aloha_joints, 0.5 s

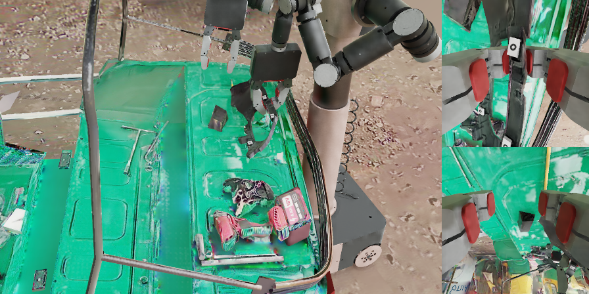R joints -61 104 -139 126 15 -124 4, 425 -122 101, 32 40 -86, -85 52 -8, 77. L joints -139 -108 134 -103 -38 136 24, 373 182 108, 6 -12 -99, -98 19 -8, 8. Camera 1106 1626 1344, -28 -70 -65, -93 37 0
[-2.434, -1.886, 2.347, -1.793, -0.665, 2.372, 0.426, 0.07, -1.058, 1.811, -2.429, 2.207, 0.267, -2.157, 0.066, 0.72]

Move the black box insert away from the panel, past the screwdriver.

[-2.624, -1.709, 2.181, -1.603, -0.765, 2.261, 0.656, 0.07, -1.061, 1.922, -2.522, 1.962, 0.139, -1.979, 0.130, 0.83]
